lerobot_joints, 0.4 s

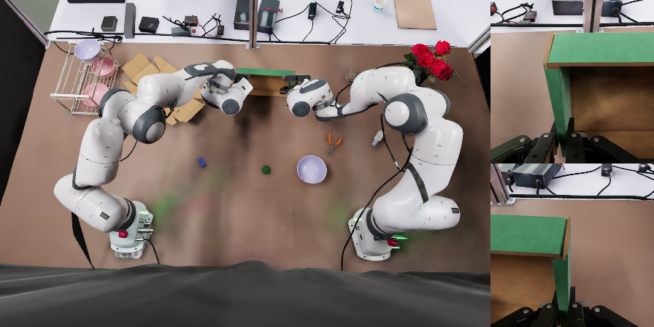R joints 1 46 32 -104 -118 141 119, 670 -194 61, 76 -1 -65, 2 -100 4, 10. L joints -31 49 -8 -88 97 151 -116, 673 79 57, 75 -4 -66, -5 -100 0, 11. Camera -147 4 1219, 32 2 -95, 3 -100 -1
{"right_j1.pos": 0.6, "right_j2.pos": 45.6, "right_j3.pos": 32.1, "right_j4.pos": -104.3, "right_j5.pos": -118.1, "right_j6.pos": 141.4, "right_j7.pos": 119.0, "right_grip.pos": 11, "left_j1.pos": -31.5, "left_j2.pos": 49.1, "left_j3.pos": -7.8, "left_j4.pos": -88.3, "left_j5.pos": 97.1, "left_j6.pos": 151.1, "left_j7.pos": -116.3, "left_grip.pos": 13}

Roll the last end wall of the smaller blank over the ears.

{"right_j1.pos": 0.7, "right_j2.pos": 46.5, "right_j3.pos": 31.6, "right_j4.pos": -103.7, "right_j5.pos": -119.3, "right_j6.pos": 142.2, "right_j7.pos": 118.2, "right_grip.pos": 0, "left_j1.pos": -32.5, "left_j2.pos": 49.1, "left_j3.pos": -7.6, "left_j4.pos": -88.3, "left_j5.pos": 96.2, "left_j6.pos": 148.1, "left_j7.pos": -118.1, "left_grip.pos": 0}
